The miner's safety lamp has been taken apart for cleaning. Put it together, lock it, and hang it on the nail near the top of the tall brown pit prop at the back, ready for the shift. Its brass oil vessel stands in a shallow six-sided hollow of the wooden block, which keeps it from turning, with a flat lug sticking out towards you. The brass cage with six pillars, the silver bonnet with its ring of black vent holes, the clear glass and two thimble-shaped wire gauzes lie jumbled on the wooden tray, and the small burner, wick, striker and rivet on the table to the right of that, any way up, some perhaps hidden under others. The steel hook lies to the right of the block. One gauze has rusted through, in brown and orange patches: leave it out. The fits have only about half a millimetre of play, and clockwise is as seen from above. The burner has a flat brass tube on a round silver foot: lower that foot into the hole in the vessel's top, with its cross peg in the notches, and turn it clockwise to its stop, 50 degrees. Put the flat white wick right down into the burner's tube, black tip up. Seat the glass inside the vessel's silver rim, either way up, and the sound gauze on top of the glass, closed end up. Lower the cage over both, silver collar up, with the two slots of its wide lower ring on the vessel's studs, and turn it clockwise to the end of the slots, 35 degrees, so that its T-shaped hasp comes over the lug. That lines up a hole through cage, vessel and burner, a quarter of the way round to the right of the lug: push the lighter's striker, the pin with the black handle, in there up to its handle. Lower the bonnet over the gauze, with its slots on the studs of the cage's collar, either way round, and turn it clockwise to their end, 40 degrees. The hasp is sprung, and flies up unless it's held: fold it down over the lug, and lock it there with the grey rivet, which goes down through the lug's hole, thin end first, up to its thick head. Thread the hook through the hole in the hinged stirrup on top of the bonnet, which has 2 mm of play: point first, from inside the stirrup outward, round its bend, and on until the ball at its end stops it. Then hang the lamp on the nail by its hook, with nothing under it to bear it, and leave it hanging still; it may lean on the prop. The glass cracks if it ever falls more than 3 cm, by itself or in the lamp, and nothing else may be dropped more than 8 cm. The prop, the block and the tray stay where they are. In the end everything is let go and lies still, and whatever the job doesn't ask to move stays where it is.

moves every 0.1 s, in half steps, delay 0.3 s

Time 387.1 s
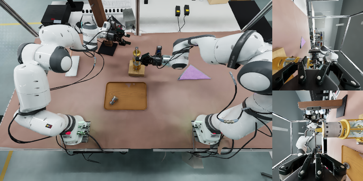C570 R496664369400498506498600500005e610579297 L487660410596499471499400500068e392605327

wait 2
R501498507500498500495
R500496512
R503494515500494500495
R504492518500492500495
R504490518500490500495
R505486519500488500495
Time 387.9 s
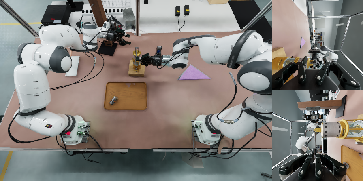C570 R496665369400499506499600499005e609579297 L487660410596499471499400500068e392605327

R507488516497488501495
R508488514497486501495
R508492507497488501495
R505496503499488502495
